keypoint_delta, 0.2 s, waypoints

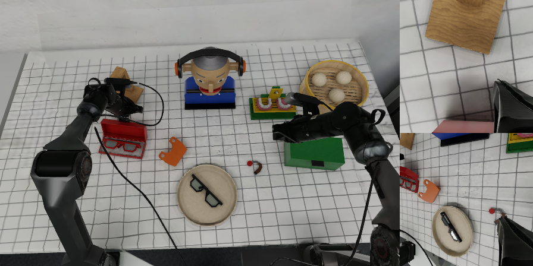R 198 677 319, -47 85 24, 88 46 9, 0. L -278 806 478, 4 95 30, 99 1 -14, 0. Camera 857, -3 90 44, 100 3 0

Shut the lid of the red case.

R499500500502501500502501500 L499480470502500500502500500
